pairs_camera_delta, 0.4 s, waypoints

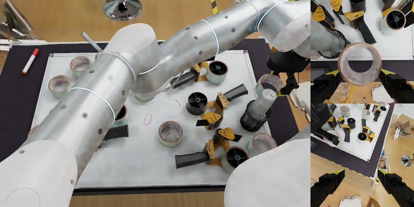R 515 -316 915, -34 49 80, -41 -85 35, 86. L 436 -67 917, -4 53 85, -2 -85 53, 82. Camera 894, 0 -51 -86

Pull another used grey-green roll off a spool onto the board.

R: position x=-2 y=-1 z=+1 rotation rx=+0.1 ry=-0.1 rz=+0.0 grip=+1 | L: position x=-3 y=+4 z=+9 rotation rx=+0.1 ry=-0.5 rz=+0.0 grip=-34
